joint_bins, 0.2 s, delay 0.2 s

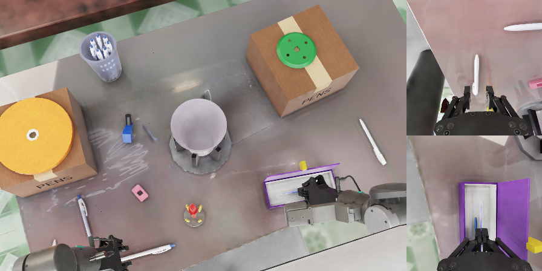R joints 7 62 -81 -101 -1 20 -11, 199 -213 39, 44 29 -85, 90 -13 41, 1. L joints 26 9 -6 -101 -118 11 79, 189 204 58, -2 -34 -94, 100 -7 0, 25. Camera 117 51 1045, 27 -9 -96, -32 -95 0

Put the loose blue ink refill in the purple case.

128 128 128 128 128 128 128 0 128 128 128 128 128 128 128 90
